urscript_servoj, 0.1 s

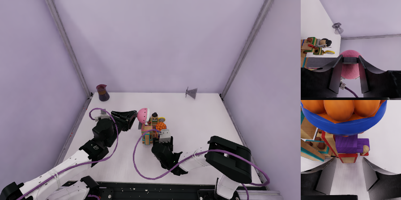R joints 63 100 35 32 54 26, 275 -38 61, 94 10 -32, 11 -99 1, 58. L joints -34 54 33 16 -15 -84, 308 113 281, 95 -31 -7, 3 -15 99, 34. Camera -126 16 825, 70 2 -71, 2 -100 -1
servoj([1.1069, 1.7392, 0.6063, 0.5572, 0.9440, 0.4599]) # right
rq_move(82) # right
servoj([-0.6012, 0.9342, 0.5746, 0.2880, -0.2536, -1.4638]) # left
rq_move(154) # left

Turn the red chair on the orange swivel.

servoj([1.1073, 1.7364, 0.6060, 0.5655, 0.9416, 0.4580]) # right
rq_move(94) # right
rq_move(255) # left
